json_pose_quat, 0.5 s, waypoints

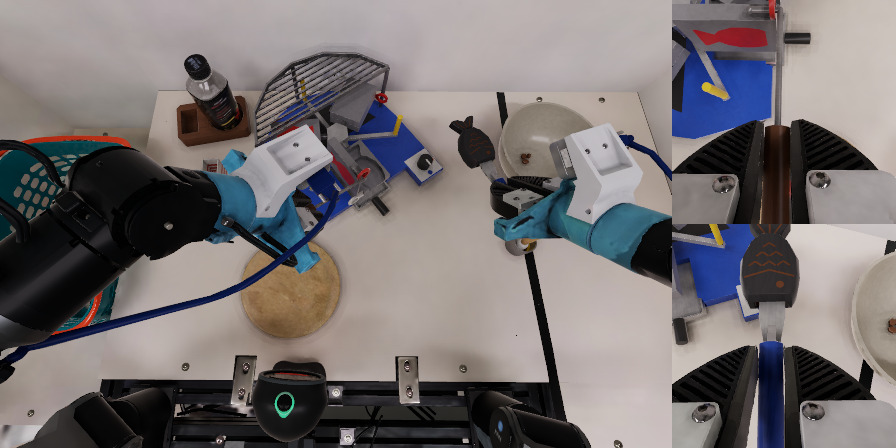R 332 -273 169, 63 21 -74, 32 -95 1, 16. L 293 17 174, 30 -40 -87, -81 -59 0, 15. Camera 145 -25 588, 30 0 -95, 1 -100 0
{"right": {"position": [0.332, -0.273, 0.169], "rotation": [0.055, -0.921, -0.153, -0.354], "gripper": 0.016}, "left": {"position": [0.293, 0.017, 0.174], "rotation": [0.115, 0.862, -0.437, 0.231], "gripper": 0.015}}

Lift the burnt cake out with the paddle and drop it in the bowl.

{"right": {"position": [0.332, -0.357, 0.192], "rotation": [0.024, -0.931, -0.062, -0.359], "gripper": 0.000}, "left": {"position": [0.292, 0.017, 0.174], "rotation": [0.115, 0.862, -0.437, 0.230], "gripper": 0.000}}
